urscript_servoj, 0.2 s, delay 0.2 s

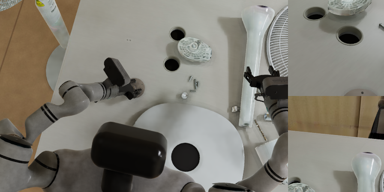R joints 9 113 -47 -115 -130 -88 149, 421 -330 220, 79 20 -58, 25 -97 1, 64. L joints -12 -113 119 96 149 55 -171, 351 51 24, 42 -45 -79, -72 -69 1, 37. Camera -5 -60 1253, 26 5 -97, 21 -98 0
servoj([0.1535, 1.9753, -0.8282, -2.0008, -2.2737, -1.5382, 2.5925]) # right
rq_move(0) # right
servoj([-0.2164, -1.9644, 2.0814, 1.6767, 2.6069, 0.9564, -2.9915]) # left
rq_move(107) # left

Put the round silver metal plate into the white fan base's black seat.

servoj([-0.2254, -1.9510, 2.0927, 1.6767, 2.6058, 0.9500, -3.0048]) # left
rq_move(129) # left
